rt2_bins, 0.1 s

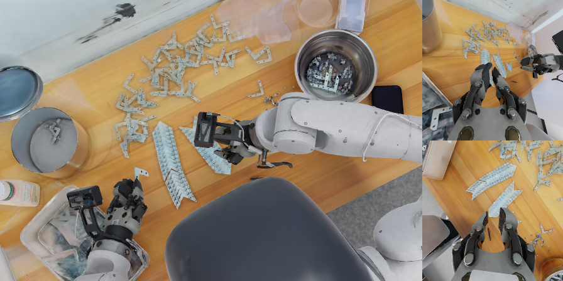R 321 -80 129, 20 55 -81, 81 -56 -18, 23. L 322 119 170, 69 -54 -48, -25 -80 55, 1. Camera 172 14 1285, 14 -7 -99, -44 -90 0

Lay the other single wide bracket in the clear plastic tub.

0 122 124 123 119 130 131 204 124 138 127 131 127 132 255
